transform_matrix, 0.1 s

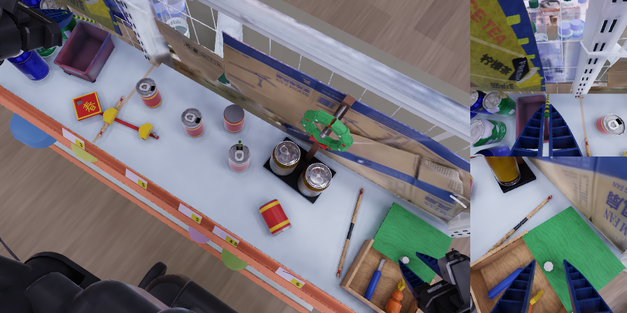R 395 -325 75, 38 52 -76, 81 -59 0, 40. L 439 575 232, 80 7 -60, 3 -100 -7, 6. Camera 201 4 843, 25 15 -96, 52 -85 0
right matrix: 0.450 0.808 0.380 0.395 0.618 -0.589 0.521 -0.325 0.645 0.000 -0.764 0.075; gripper: 0.040
left matrix: 0.604 0.034 0.796 0.439 -0.033 -0.997 0.068 0.575 0.796 -0.068 -0.601 0.232; gripper: 0.006

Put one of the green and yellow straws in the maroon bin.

right matrix: 0.450 0.808 0.380 0.395 0.618 -0.589 0.521 -0.325 0.645 0.001 -0.764 0.075
left matrix: 0.426 0.117 0.897 0.419 0.002 -0.992 0.128 0.628 0.905 -0.053 -0.423 0.206; gripper: 0.001
